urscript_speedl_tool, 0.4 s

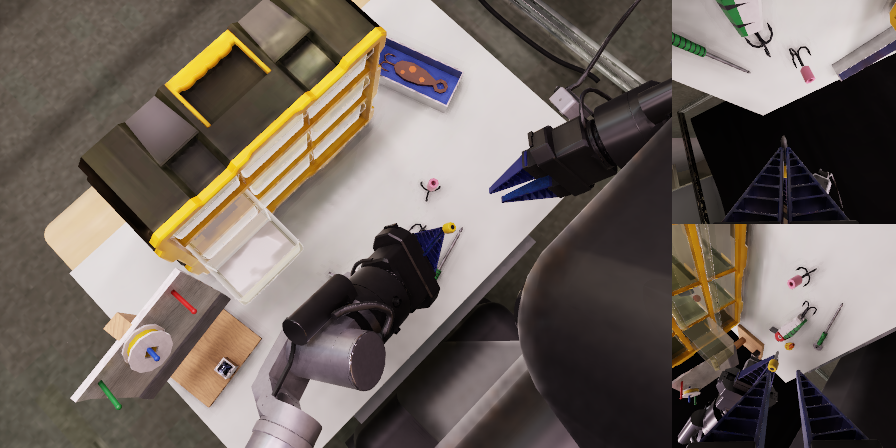R 233 823 208, -67 72 -16, 73 62 -28, 28. L 149 868 157, 54 59 60, -49 -37 79, 5. Camera 1016, 0 98 19, 100 0 0

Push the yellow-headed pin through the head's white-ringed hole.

speedl(in_tool([-0.069, -0.029, 0.012, 0.00, 0.00, 1.69]), a=5) # right
rq_move(190) # right
speedl(in_tool([0.000, 0.000, 0.000, 0.00, 0.00, 0.00]), a=5) # left
rq_move(255) # left
